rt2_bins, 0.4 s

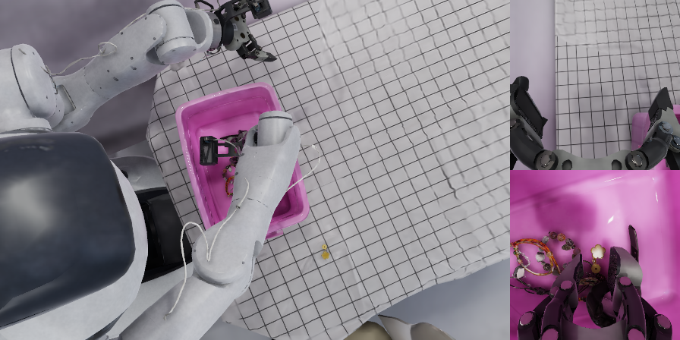R 313 125 38, -39 11 -92, 28 96 0, 29. L 458 335 245, 81 4 -59, 5 -100 0, 121. Camera 294 -64 1237, 5 11 -99, 96 -29 2

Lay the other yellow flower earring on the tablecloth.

0 127 128 119 128 128 128 192 128 128 128 128 128 128 0
